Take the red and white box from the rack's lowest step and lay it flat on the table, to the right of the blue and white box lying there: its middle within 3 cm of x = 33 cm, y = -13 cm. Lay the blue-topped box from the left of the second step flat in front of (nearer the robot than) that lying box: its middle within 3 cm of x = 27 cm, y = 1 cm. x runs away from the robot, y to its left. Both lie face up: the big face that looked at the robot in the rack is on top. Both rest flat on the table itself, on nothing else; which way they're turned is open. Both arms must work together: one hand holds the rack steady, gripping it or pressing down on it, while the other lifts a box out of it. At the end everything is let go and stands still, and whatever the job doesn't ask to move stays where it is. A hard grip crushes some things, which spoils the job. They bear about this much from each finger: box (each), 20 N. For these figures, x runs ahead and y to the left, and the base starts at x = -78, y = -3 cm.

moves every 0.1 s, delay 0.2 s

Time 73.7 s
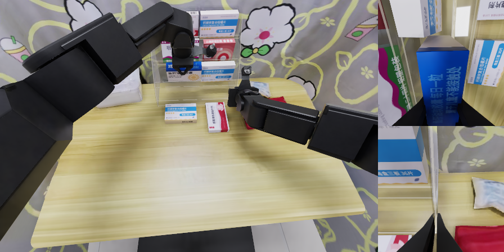C560 R546629367498557582600500503003e600569288 L493603372496597523508523403025e441548307

L505500470504486493500
L505505467504486492500e475522484
L504500471505485492500e477513487
L499497475506487496500
L504500473505487493500
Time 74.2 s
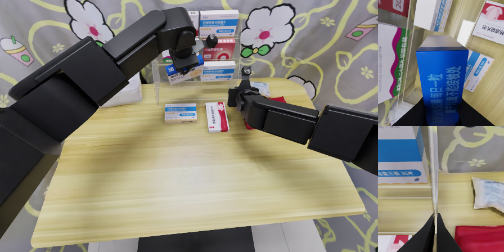C560 R546629367498557582600500503003e600569288 L493598362498595532543530415025e431558300

L505506470504485492500
L501503473505484492500e487512488
L501500477505486492500e487503493
L498500480504491496500
L502499483503492495500
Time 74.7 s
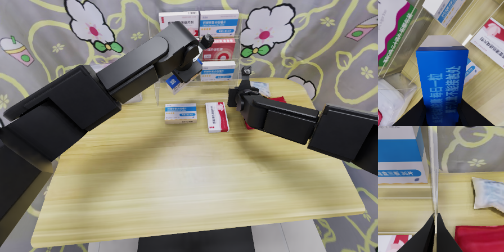C560 R546629367498557582600500503003e600569288 L494598352498592539569530433025e427564296

L502505486500496497500
L500507487500497499500e495494501
L497506488501495498500e494491503
L497501489502496499500
L499496492503495498500
